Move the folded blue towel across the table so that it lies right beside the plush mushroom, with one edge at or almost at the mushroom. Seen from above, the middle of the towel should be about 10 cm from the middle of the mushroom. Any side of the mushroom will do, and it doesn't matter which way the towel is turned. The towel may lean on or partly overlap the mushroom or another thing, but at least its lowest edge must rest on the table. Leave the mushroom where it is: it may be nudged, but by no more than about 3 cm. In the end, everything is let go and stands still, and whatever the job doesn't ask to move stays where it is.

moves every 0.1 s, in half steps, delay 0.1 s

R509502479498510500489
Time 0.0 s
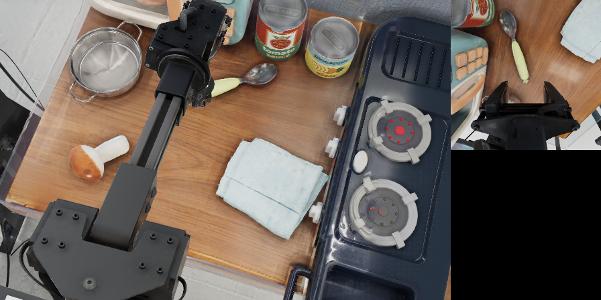C570 R492672335491599513504513401056

R517508456494520499489
R531510430492532497493
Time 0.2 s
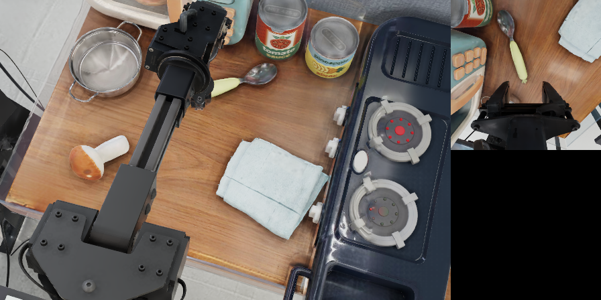C570 R492673333491599511502512401049

R542512416492540497500
R545514406491542494500
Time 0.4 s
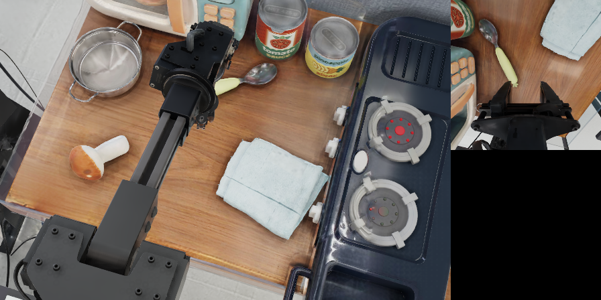C570 R495674327492599510490509401046

R547516406491544494500
R545526410493544495500
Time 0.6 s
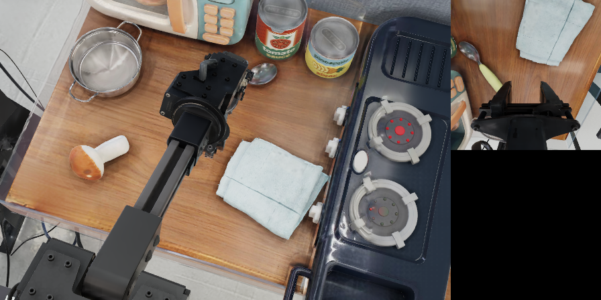C570 R499675318495600507476505403046

R544532414493542495500
R534536428490536496500
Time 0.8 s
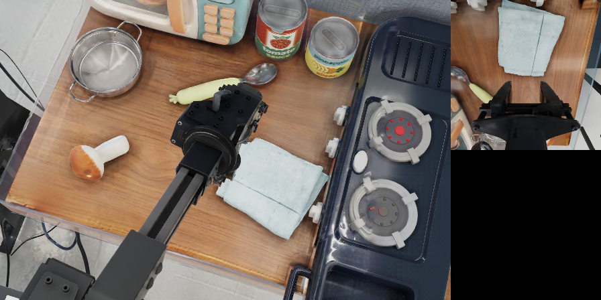C570 R503678309497600505463503407046

R527536444492530497500
R516532464496520497500
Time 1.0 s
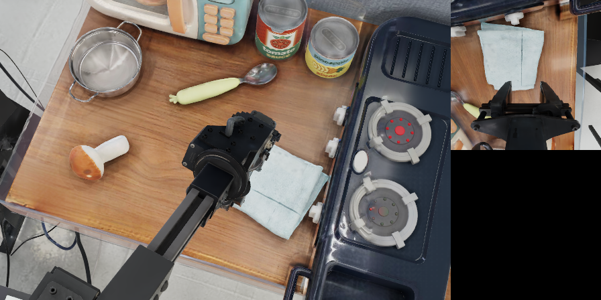C570 R507681303499600502452501412046

R510526475496514499500
R504516486496508499500
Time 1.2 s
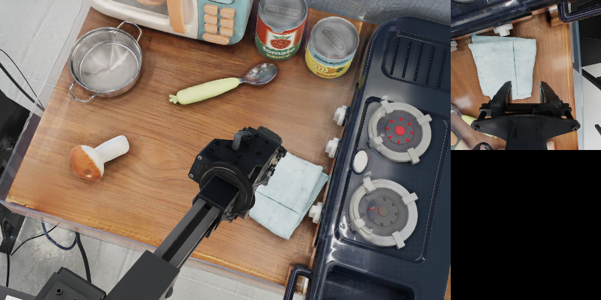C570 R508683300499600502447501415046

R501510492
R499508494
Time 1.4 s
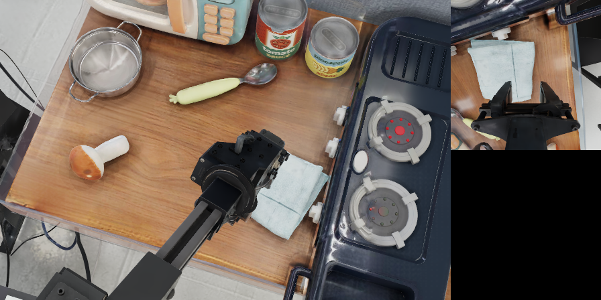C570 R509684300500600502446501416046

R497506493
R499506494
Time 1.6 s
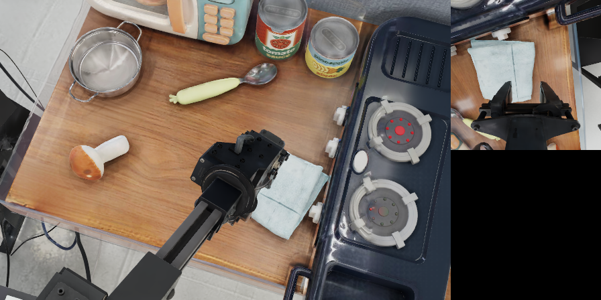C570 R509684300500600502446501416046

R501506496
R500504498
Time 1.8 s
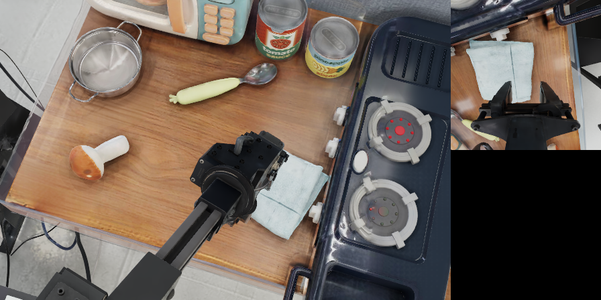C570 R509684299500600502445501416046

R498504498
R498502498
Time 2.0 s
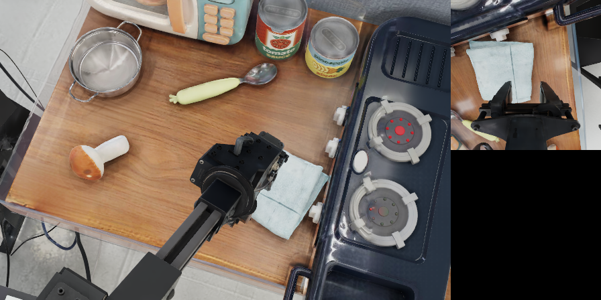C570 R509684299500600501445501416046

hold
hold
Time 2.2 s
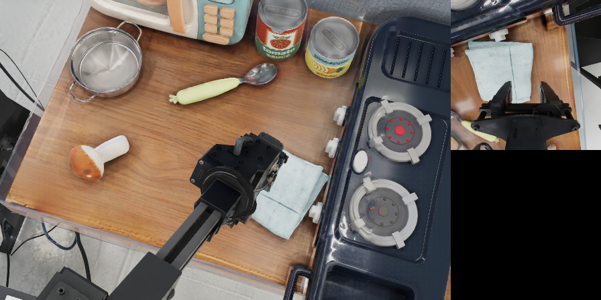C570 R509684299500600501445501416046

hold
R500514500
R500528500
R498536498
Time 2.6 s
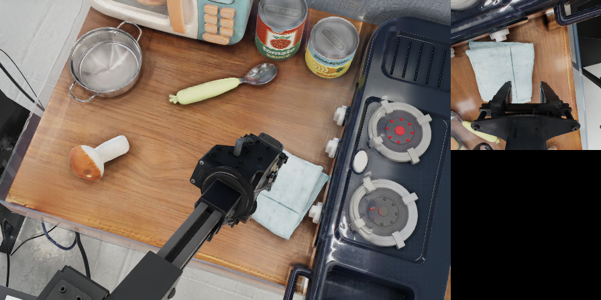C570 R509686299501600502445502417046

R498532498
R498524498
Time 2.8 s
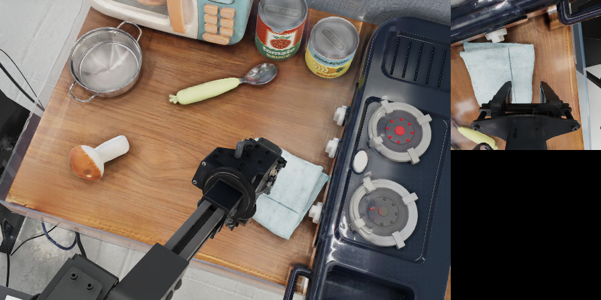C570 R509689299501600502445502417046

R500518498
R500510498500500500460
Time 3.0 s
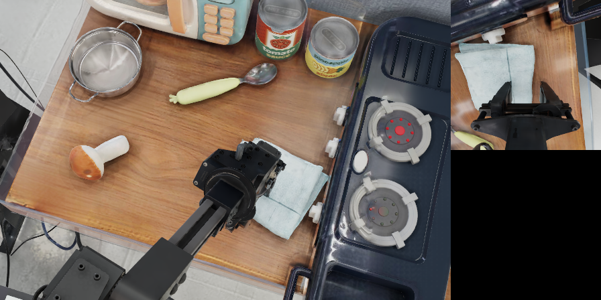C570 R509691299501600501445502417046

R498506498500500502460
R498504498500500502469
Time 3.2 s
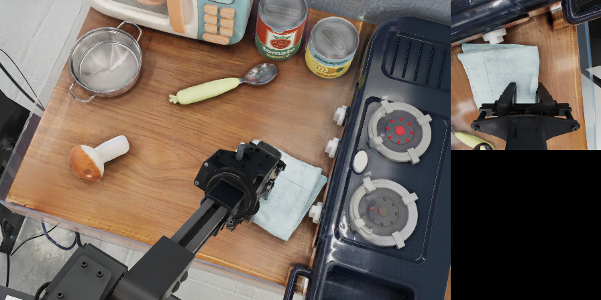C570 R509692300501600502445503417030

R496504497500500502473
R498502498498500502474
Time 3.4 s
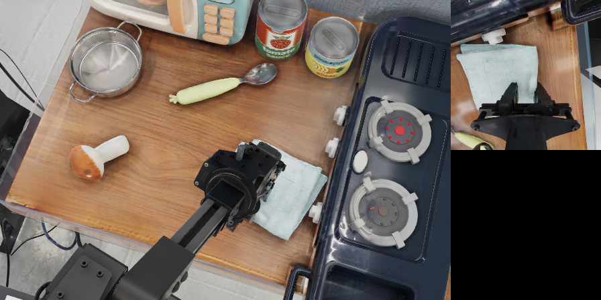C570 R509692300501600502445502417028

R498502498498500500474
R498504498
R496478497
R494452499
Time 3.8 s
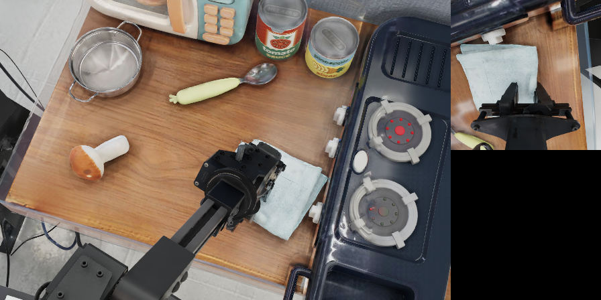C570 R509692299501600502445502417028

R488446502
R486450510
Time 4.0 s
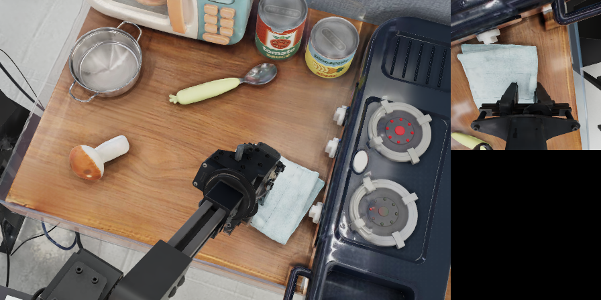C570 R508689298499600499444499417027

R490468511
R494482509
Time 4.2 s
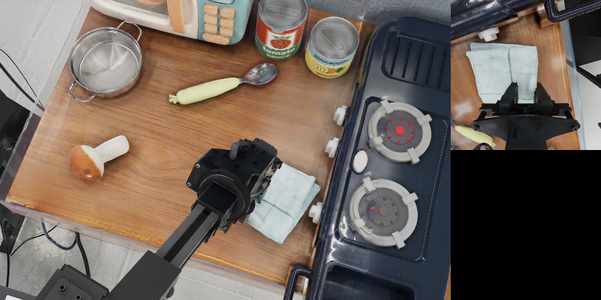C570 R507686298499600499444499417027

R497488506
R499490504
